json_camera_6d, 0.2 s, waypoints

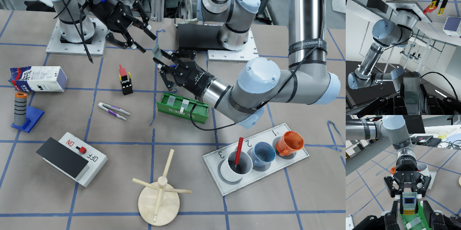R -71 -200 622, 75 60 28, -59 80 -11, 45. L -37 -170 659, -79 -56 24, -60 80 -10, 26. Camera 772, 8 -51 -86
{"right": {"position": [-0.071, -0.200, 0.622], "rotation": [0.290, 0.089, -0.953, -0.593, 0.798, -0.106], "gripper": 0.045}, "left": {"position": [-0.037, -0.170, 0.659], "rotation": [0.129, 0.222, 0.966, -0.596, 0.796, -0.104], "gripper": 0.026}}

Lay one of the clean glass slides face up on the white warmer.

{"right": {"position": [-0.063, -0.194, 0.623], "rotation": [0.284, 0.075, -0.956, -0.593, 0.797, -0.114], "gripper": 0.044}, "left": {"position": [-0.038, -0.171, 0.659], "rotation": [0.129, 0.225, 0.966, -0.595, 0.797, -0.106], "gripper": 0.000}}
